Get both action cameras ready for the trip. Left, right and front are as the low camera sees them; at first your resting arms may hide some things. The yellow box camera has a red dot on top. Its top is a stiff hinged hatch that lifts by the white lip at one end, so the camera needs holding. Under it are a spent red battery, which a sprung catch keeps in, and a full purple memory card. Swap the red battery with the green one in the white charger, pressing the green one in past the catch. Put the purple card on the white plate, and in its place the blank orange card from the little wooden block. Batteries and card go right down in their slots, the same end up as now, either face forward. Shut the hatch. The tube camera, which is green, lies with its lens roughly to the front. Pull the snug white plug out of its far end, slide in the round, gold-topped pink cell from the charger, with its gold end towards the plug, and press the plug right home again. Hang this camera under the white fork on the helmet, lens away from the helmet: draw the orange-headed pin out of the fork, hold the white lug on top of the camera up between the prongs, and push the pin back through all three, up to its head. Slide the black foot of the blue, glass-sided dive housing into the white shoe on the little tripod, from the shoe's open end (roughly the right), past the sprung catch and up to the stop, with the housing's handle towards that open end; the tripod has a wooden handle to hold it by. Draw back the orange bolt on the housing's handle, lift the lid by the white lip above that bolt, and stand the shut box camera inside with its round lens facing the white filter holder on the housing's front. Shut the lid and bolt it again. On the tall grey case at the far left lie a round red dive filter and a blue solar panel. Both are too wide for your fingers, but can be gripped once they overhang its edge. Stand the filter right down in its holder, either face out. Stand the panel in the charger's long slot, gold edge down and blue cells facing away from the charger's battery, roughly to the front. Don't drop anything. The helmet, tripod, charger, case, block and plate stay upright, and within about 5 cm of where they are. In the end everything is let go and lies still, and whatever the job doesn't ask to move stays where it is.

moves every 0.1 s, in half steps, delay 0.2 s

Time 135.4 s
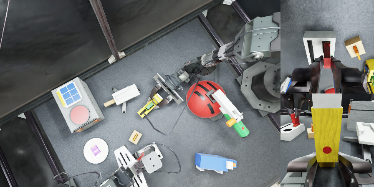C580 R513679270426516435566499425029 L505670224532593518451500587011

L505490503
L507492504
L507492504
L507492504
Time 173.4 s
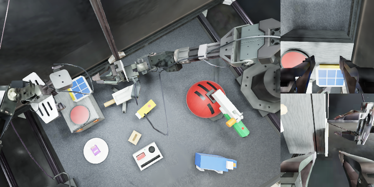C580 R462655292406503467503600500045 L434649272509599507447499584044

L485474463508484491500
L490480466506486490500
L489482468506486490500
L490484475505488491500
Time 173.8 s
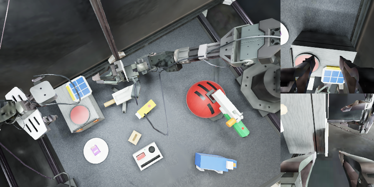C580 R462655292406503467503600500045 L431643264514598513439498579044

L491488480504490493500
L493490484501492494500
L493492484501492494500
L493492484503492495500
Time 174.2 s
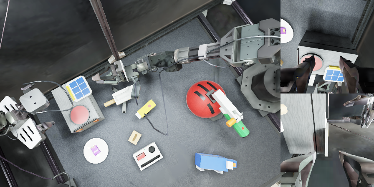C580 R462655292406503467503600500045 L430641259517597516434499575044

L492492486503492495500
L493492489502494497500
L494496494
L497496498
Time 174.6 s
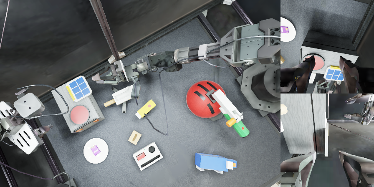C580 R462655292406503467503600500045 L430640257519597518432499573044

hold
hold
hold
hold
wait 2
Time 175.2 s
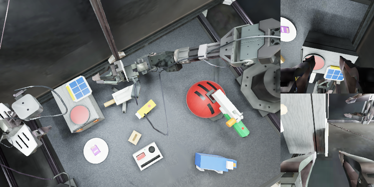C580 R462655292406503467503600500045 L429639256519596519432499573044

hold
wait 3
R483502497
R471504494
R470508491
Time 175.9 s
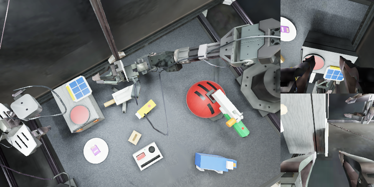C580 R462655292406503467503600500045 L429639256519596519431500572044

R474516489
R475518487
R477514488
R486516489
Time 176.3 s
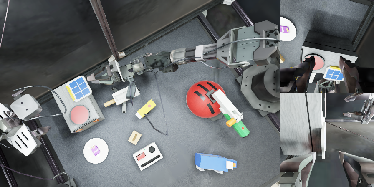C580 R457654292406502467502600501045 L429639256519596519431500572044

R486514492
R483514490
R480516490
R483516490498498496500
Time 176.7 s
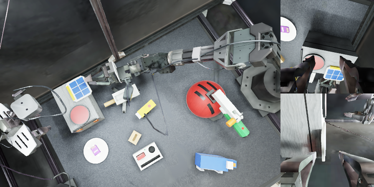C580 R455654291406502467502600501045 L429639256519596519431500572044

R489514491
R493514493
R496514495
R496514495
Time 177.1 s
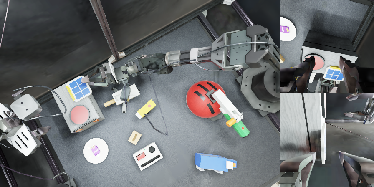C580 R453654290406502467503600500045 L429639256519596519431500572044

R496514495
R498516496
R499508495
R499504497
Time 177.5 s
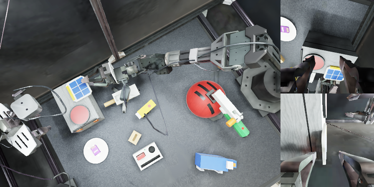C580 R453655290406503467503600500045 L429639256519596519431500572044

hold
hold
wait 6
R499500509502500501460
R501498514501502503460
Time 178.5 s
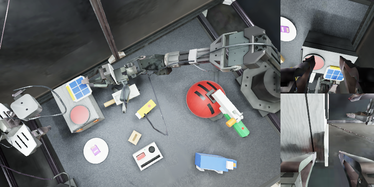C580 R452656289406503466503600499045 L429639256519596519431500572044

R512470519501502503469
R527442521501502503489
R550432526502502501495
R565426528503502502495
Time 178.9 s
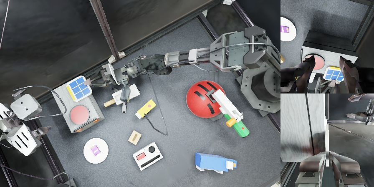C580 R453655289406503466504600500005 L429639256519596519431500572044

R571436529506504501495
R568454499521504496495
R566466472532506489495
R555482452539506486495
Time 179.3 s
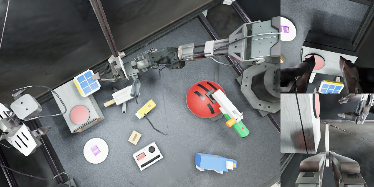C580 R464647293406506468505600503005 L429639256519596519431500572044

R547490438542504486495
R541496441542502486495
R538498448540500484495
R537498450541498483495
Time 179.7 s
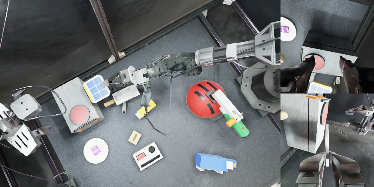C580 R472645285406520474513596526005 L429639256519596519431500572044

R537498450541496483495
R537496447540494484495
R536494445540492484495
R538498446539490482495
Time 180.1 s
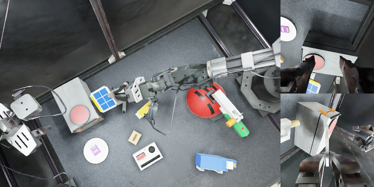C580 R477646277408534479521586547005 L429639256519596519431500572044

R537500447539488482495
R532500447539484482495
R529504445539482482495
R530500443535480481495
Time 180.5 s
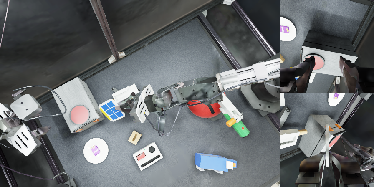C580 R484648267415551485527566570005 L429639256519596519431500572044

R532490444534480483495
R533492445533478480495
R532496444533476480495
R533496445531474479495
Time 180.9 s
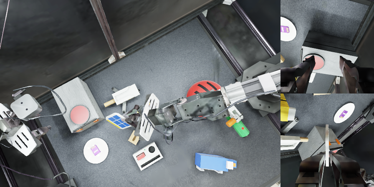C580 R489650257424564488525546585005 L429639256519596519431500572044

R533502445531472477495
R532508447529470476495
R532512447527468474495
R534512448525468475495
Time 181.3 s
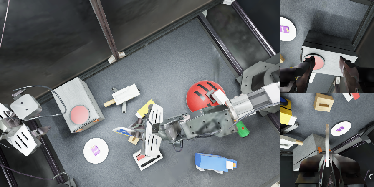C580 R495648248435575490516526595005 L429639256519596519431500572044

R534512448525468475495
R532510447525466475495
R533510450522464476495
R533510450520462475495
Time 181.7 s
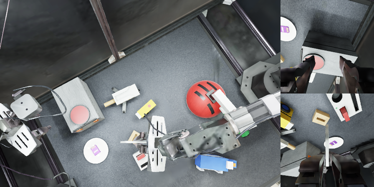C580 R501649238448585491500511599005 L429639256519596519431500572044

R533510450517462475495
R533510450517462475495
R532510452516462474495
R532514452513460475495
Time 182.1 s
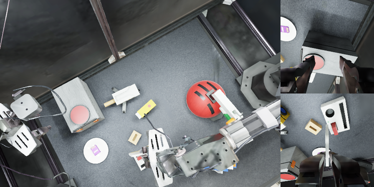C580 R505650231462592491483502598005 L429639256519596519431500572044

R528516458511462478495
R519514472507472485495
R514520485505484491495
R508524495505490496495
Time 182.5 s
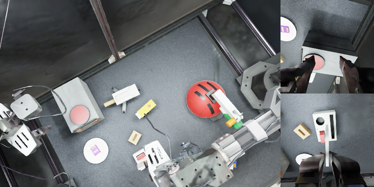C580 R511652221478597491460499591005 L429639256519596519431500572044

R504528498504492498495
R505526499504492498495
R506530501505492496495
R509530501505492496495
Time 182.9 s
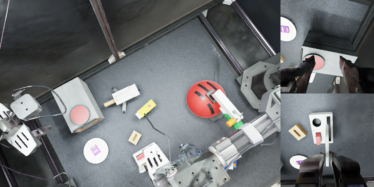C580 R511655219480598491456500590005 L429639256519596519431500572044

R509530501505494496495
R509526501504494498495
R508522502504494498495
R507514504504494498495
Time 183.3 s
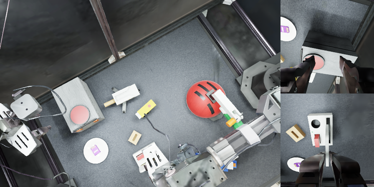C580 R511658219481598491455500589005 L429639256519596519431500572044

R507512504504494498495
R507512504504494498495
R507512504504496498495
R508510502504496498495
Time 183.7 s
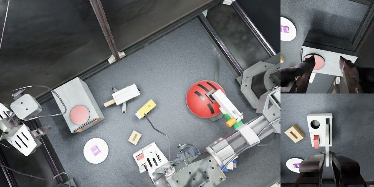C580 R512659219481598491454500589005 L429639256519596519431500572044

R503508502
R502506504
hold
hold
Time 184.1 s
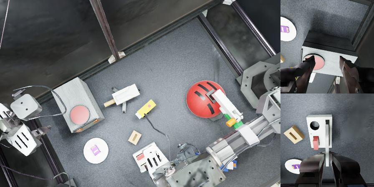C580 R512660219482598491453499588005 L429639256519596519431500572044

hold
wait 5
R502502501499498497495
R502504501498498496495
R501506503
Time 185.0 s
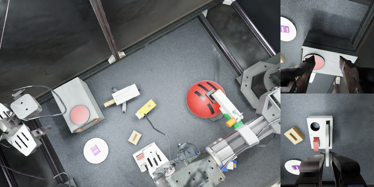C580 R512660219482598492452499588005 L429639256519596519431500572044

R498502503
R498504503
R497504505
R497504505
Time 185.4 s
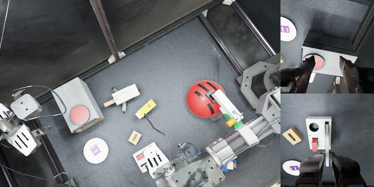C580 R513661218484598491451500587005 L429639256519596519431500572044

R497502505
R498502503
hold
hold
hold
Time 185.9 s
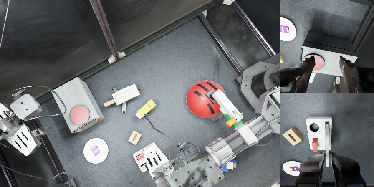C580 R513661219484598491451500587005 L429639256519596519431500572044

hold
R497502498
R493502496
R494502499498500503495
R496500500497500505495
R499504502
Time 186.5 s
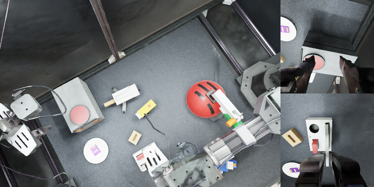C580 R513662219485598491451500587005 L429639256519596519431500572044

R501502503
R499500502499500502495
R499498502500500500495
R499502502
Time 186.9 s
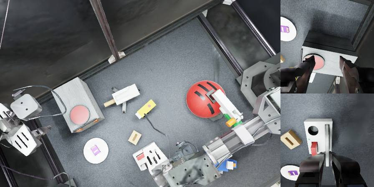C580 R513666219484598491451500587005 L429639256519596519431500572044

R499504502
R501510503501500498495
R502514504
R502514504
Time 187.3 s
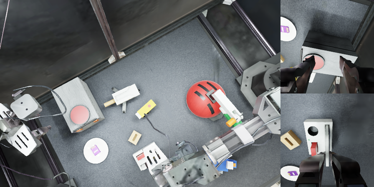C580 R513666219484598491451501587005 L429639256519596519431500572044

R499504502
R497498501500500500495
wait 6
R502504501500500500519 L499496502
R504508505501500498519 L499492506503500499500
R510478503501504498514 L507496507501512505500
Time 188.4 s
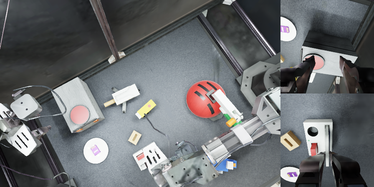C580 R513667219485598491451501587007 L429639256519596519431500572044

R517448499500510500500 L518500509501526514500
R514448497499510502500 L518504504499524513500
R511440493498522503500 L521504504501528514500
R518446490499534502500 L517506506501532517500
